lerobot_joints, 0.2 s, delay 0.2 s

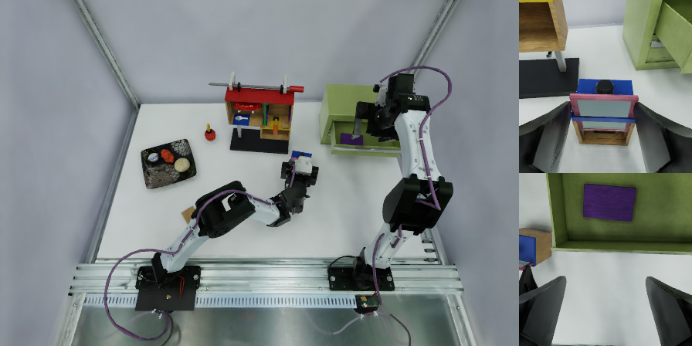R joints -8 102 105 -64 -8 0, 405 -336 222, 50 7 -86, -6 -99 -11, 88. L joints -64 134 74 62 -52 0, 374 -129 106, 98 -19 4, -19 -98 2, 67. Camera -174 2 951, 51 1 -86, 1 -100 -1
{"right_j1.pos": -8.3, "right_j2.pos": 102.5, "right_j3.pos": 104.8, "right_j4.pos": -63.5, "right_j5.pos": -8.2, "right_j6.pos": -0.2, "right_grip.pos": 97, "left_j1.pos": -63.7, "left_j2.pos": 134.4, "left_j3.pos": 74.5, "left_j4.pos": 61.9, "left_j5.pos": -52.3, "left_j6.pos": 0.5, "left_grip.pos": 74}

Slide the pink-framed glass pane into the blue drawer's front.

{"right_j1.pos": -8.3, "right_j2.pos": 102.5, "right_j3.pos": 104.8, "right_j4.pos": -63.5, "right_j5.pos": -8.2, "right_j6.pos": -0.2, "right_grip.pos": 97, "left_j1.pos": -64.1, "left_j2.pos": 135.2, "left_j3.pos": 73.7, "left_j4.pos": 63.3, "left_j5.pos": -52.7, "left_j6.pos": 0.9, "left_grip.pos": 35}
